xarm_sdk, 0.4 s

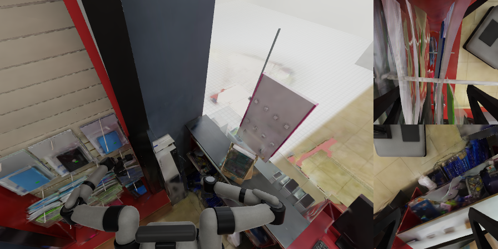R 303 -177 88, -1 0 -100, 100 2 -1, 89. L 454 380 60, 11 -17 -98, -84 -54 0, 81. Camera -83 -63 1159, 66 0 -76, 0 -100 0
right.set_servo_cartesian([302.6, -177.3, 87.5, -179.6, 0.2, 90.9])
right.set_gripper_position(843)
left.set_servo_cartesian([453.5, 380.0, 59.7, -179.8, -11.8, -57.1])
left.set_gripper_position(764)

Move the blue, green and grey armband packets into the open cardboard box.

left.set_servo_cartesian([453.2, 378.6, 50.2, -179.9, -11.6, -57.3])
left.set_gripper_position(760)
